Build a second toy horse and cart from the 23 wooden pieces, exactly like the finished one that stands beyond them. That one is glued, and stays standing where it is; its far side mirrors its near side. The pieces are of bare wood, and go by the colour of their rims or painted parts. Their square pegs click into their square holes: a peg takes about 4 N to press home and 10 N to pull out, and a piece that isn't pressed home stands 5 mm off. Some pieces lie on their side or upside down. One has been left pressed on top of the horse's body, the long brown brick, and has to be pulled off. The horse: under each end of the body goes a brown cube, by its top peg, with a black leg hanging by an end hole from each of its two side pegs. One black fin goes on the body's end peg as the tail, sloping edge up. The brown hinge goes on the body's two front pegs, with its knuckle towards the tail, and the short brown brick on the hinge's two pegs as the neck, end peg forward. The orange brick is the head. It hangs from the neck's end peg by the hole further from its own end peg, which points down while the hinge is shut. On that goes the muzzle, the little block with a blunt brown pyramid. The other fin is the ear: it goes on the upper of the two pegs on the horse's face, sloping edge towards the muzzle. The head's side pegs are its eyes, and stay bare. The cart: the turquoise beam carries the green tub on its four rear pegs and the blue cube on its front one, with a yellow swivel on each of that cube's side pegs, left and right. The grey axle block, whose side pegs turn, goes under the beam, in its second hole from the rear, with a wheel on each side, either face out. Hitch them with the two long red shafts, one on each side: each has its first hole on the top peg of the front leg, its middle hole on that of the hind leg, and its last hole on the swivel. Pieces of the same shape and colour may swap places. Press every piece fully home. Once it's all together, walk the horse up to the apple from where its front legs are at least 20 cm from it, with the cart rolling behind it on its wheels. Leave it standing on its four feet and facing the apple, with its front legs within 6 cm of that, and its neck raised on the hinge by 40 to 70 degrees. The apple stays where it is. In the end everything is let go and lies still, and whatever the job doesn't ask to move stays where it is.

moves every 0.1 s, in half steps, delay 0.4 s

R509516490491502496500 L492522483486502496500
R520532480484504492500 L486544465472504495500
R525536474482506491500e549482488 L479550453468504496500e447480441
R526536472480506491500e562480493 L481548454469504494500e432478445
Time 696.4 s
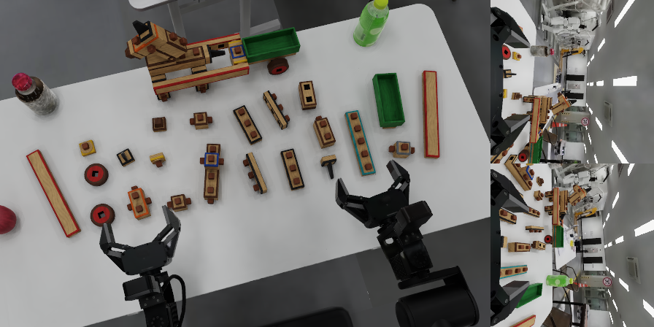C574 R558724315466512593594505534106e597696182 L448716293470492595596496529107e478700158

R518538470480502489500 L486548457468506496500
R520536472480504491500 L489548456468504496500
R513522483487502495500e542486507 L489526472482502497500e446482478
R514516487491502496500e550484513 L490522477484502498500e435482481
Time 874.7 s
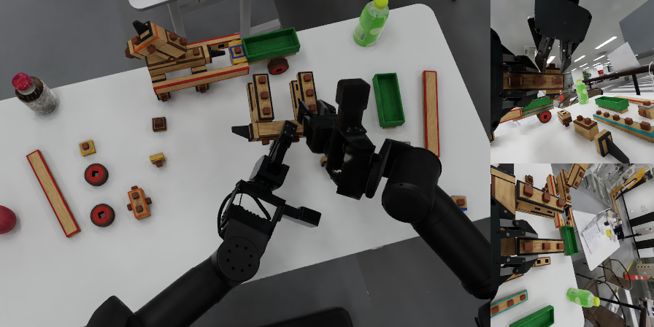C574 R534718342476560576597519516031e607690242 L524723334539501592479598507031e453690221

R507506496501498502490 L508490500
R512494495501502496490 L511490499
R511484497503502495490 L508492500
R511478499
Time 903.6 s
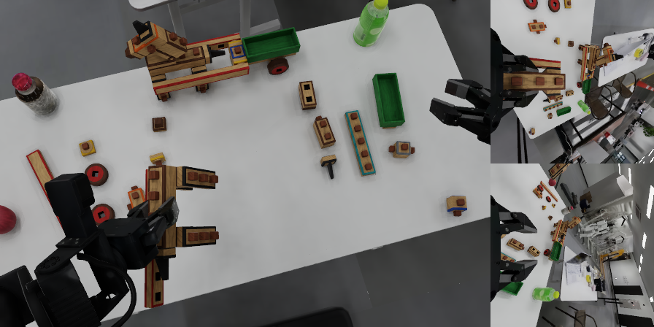C574 R585685333425537555565522573049e651652222 L469682286536568564589455497031e398636184

L519548530490482508490
L519548530490482508490
L513556537488476513490
L520550528491482510490
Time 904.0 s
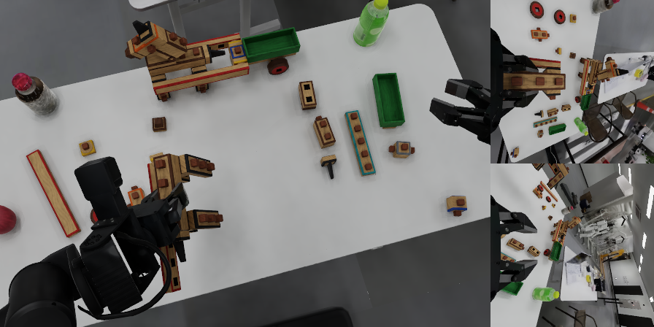C574 R585685333425537555565522573049e651652222 L471692293519575563592464515031e401644197

L517550529491482510490
L513556537488476513490
L517548529489482510490
L515548529491482510490
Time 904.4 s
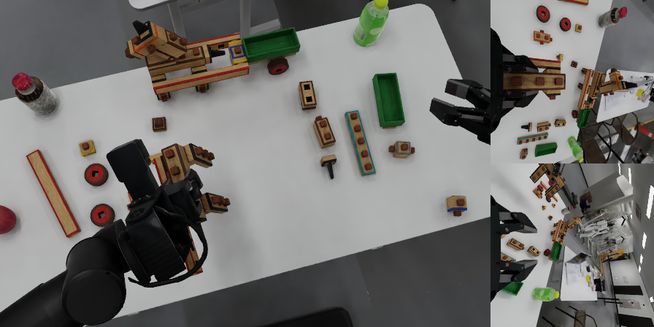C574 R585685333425537555565522573049e651652222 L475702301503581559590473533031e409655212

L511556538490476514490
L515550529491482510490
L513550528491482512490
L510556534488478513490e566504554
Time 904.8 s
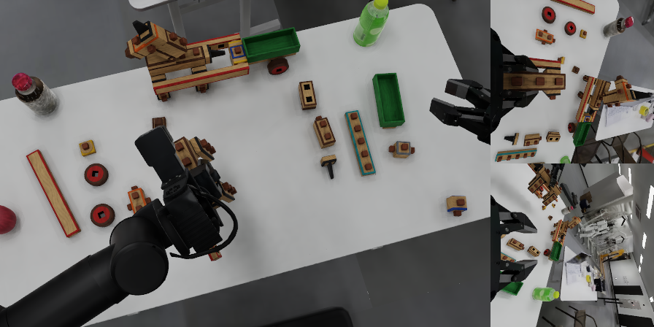C574 R585685333425537555565522573049e651652222 L477710307489584554587482547031e418661222

L515550529491482512490e563498552
L505540522495488511490
L500540515497492505490
L500538508497496503490
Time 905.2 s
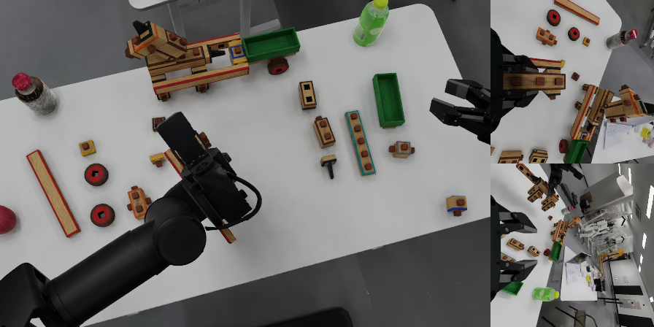C574 R585685333425537555565522573049e651652222 L480722315473586543578493563031e431665232

L501532504497496503490
L502522501e511490513
L501518498e503486511
L495514503
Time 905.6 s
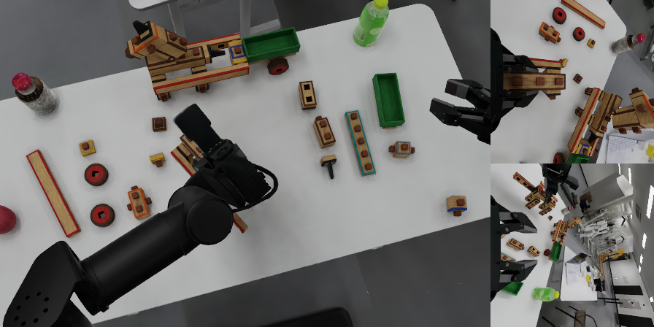C574 R585685333425537555565522573049e651652222 L481728318466586539574498568031e439666238

L498516501
L498518499
L499520498
L499520498e502492507
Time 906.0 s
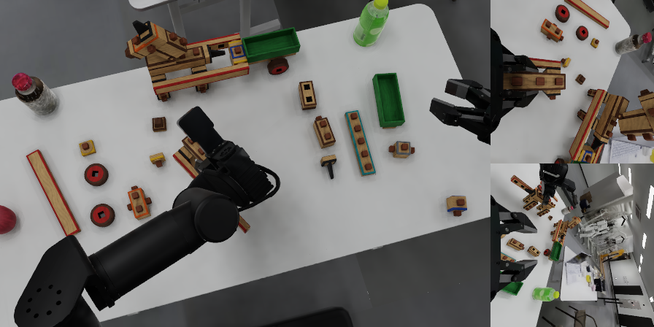C574 R585685333425537555565522573049e651652222 L482732319465586537572499569031e441665239

L499514498e502486509
L496502501
hold
hold
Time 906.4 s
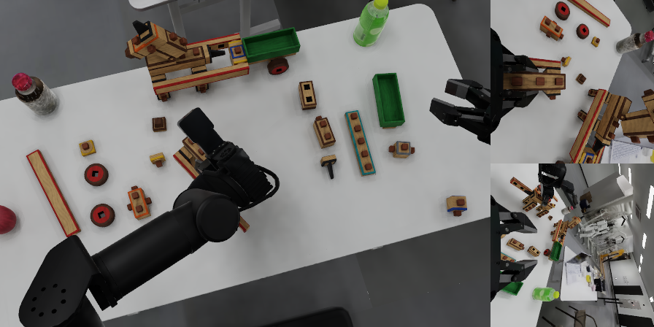C574 R585685333425537555565522573049e651652222 L482735319465586537572499569031e442665240

hold
L500502500500500500519
L500500500500500500519
R483524508497508495500 L502496499500500500516
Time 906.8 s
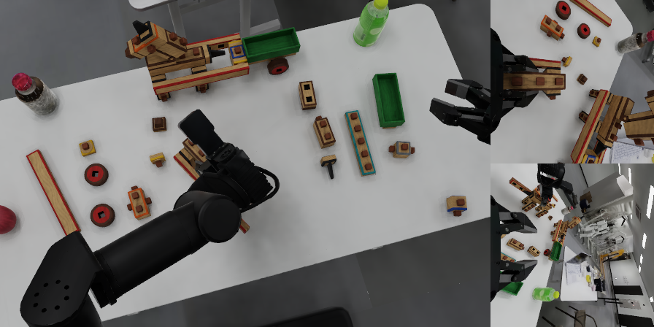C574 R585685333425537555565522573049e651652222 L481736319465586537572500569031e442664241

R467548516494514492500 L503492495500500500505
R458548512494510492500 L503490495e496482509
R459544514496512493500 L502490494e495478511
R456548518496514493500 L501488496
R457546514496512493500 L503492495
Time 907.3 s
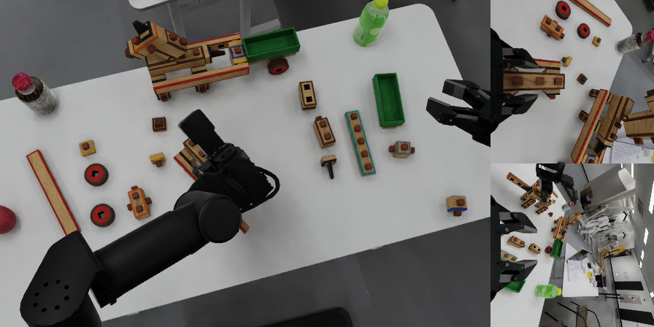C574 R582690335430541559570521568049e651653224 L482735319465586538573499569049e442663241

R457542516496512493500 L502494492
R456546519496514493500 L504492493
R456544518495512495500 L504492493e499478510
R456544518495512495500 L503490495e499474512
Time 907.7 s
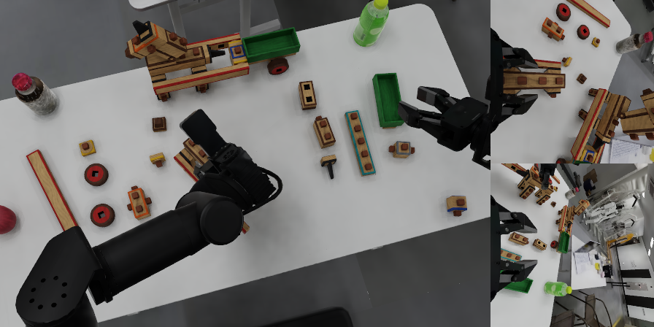C574 R576700338438547563577519561049e648657228 L483733318465586538573499569049e441660242

R458548520496514493500 L503488497
R459546516493514494500 L503492495
R458546518493514494500 L504492493
R458548520496514493500 L504490493e499478510
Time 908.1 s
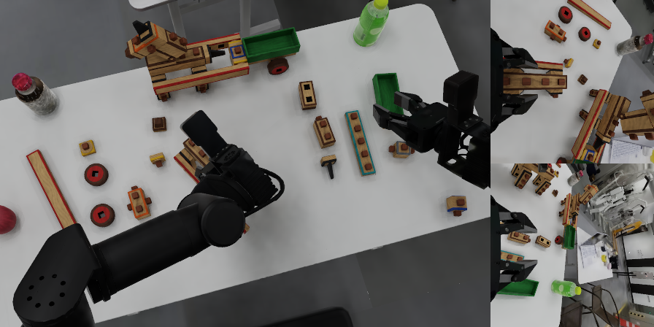C574 R568711341448553567584516552049e641666233 L483731317465586537572499569049e441659243

R457548516495514495500 L504492493e501474511
R457550516493514494500 L503488497
R456552518494514492500 L503490495
R458548518496512493500 L504492493
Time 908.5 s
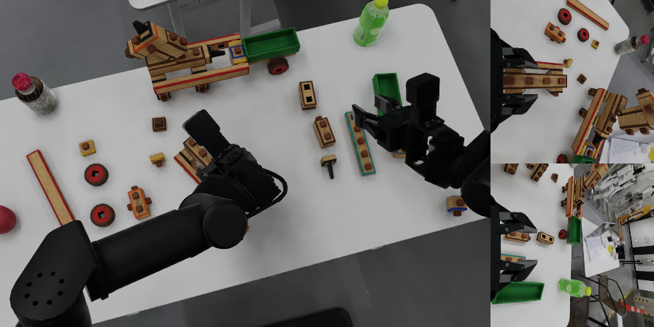C574 R561721344459559570590513542049e631676237 L484729316465586537572499569049e441656244

R458548518495514495500 L504492493e502478509
R461550517494516492500 L503492495e503472511
R459546514493512494500 L503488497
R472526511497506497500 L501496496
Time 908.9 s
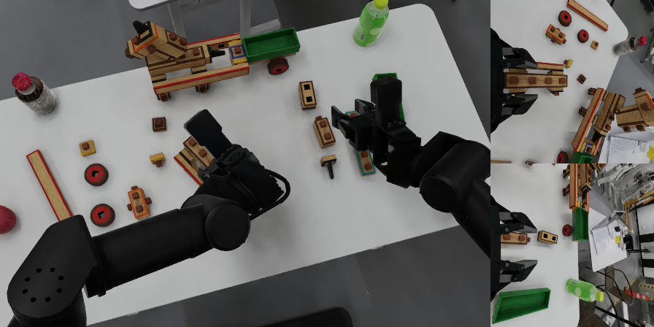C574 R553732347471564571595509531049e619683242 L485727315465586538573499569049e441652245

R481520510499506498500 L502498494
R483522510499508496500 L499498496e504478507
R480524507497508497500 L501498496e506474510
R483518508497506497500 L500494500
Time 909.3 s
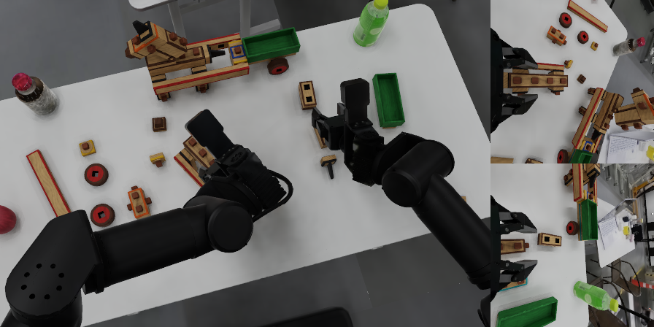C574 R545743350481568570597505522049e606688245 L486725314465586538573499569049e441648247

R487512509 L501498496
R490510508501504498500 L501500496
R492510506 Le506482508
R490510506498504499500 L499500496e506478508
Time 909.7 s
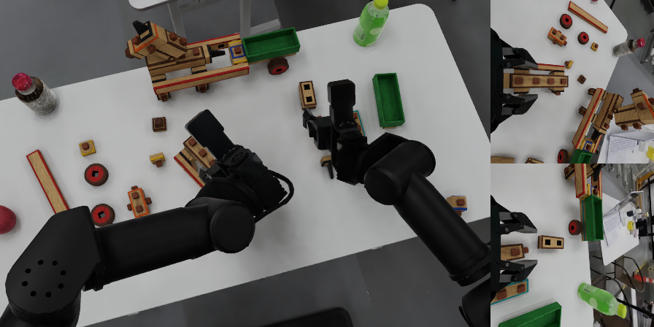C574 R543747351486570570598503517049e600689247 L486724314465586538572499569049e442646248

R492510506 L501496498
R492506506499502498500
R497502503
R497498503
